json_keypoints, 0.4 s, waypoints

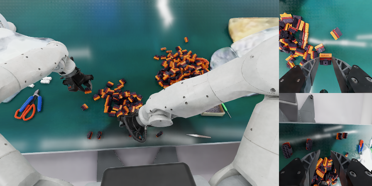R 269 70 70, 3 55 -83, 8 83 55, 31. L 477 270 66, -4 -15 -99, -6 99 -15, 32. Camera 85 10 713, 48 -3 -88, -6 -100 0
{"right": {"points": [265.4, 3.8, 170.1, 267.2, 48.8, 56.0, 271.4, 90.9, 84.0]}, "left": {"points": [481.7, 288.6, 184.9, 475.8, 295.9, 62.5, 478.7, 244.4, 70.4]}}

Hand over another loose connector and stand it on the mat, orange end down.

{"right": {"points": [279.9, -12.5, 156.3, 279.2, 69.3, 65.0, 279.3, 99.2, 105.7]}, "left": {"points": [470.2, 294.4, 211.3, 478.6, 290.7, 89.8, 465.8, 251.4, 97.4]}}
